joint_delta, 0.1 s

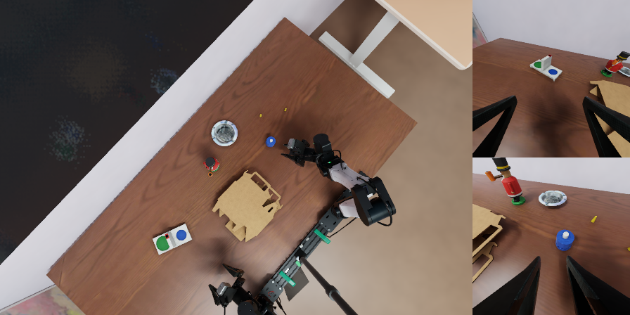R joints -24 90 26 20 -40 -29, 343 -290 78, 77 35 -53, 40 -92 -3, 39. L joints 2 1 8 -27 -2 -9, 218 270 150, 93 9 -35, 14 -98 13, 94. Camera 358 -5 1345, 10 -9 -99, -75 -66 -1

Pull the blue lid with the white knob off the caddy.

R492558567489452463499
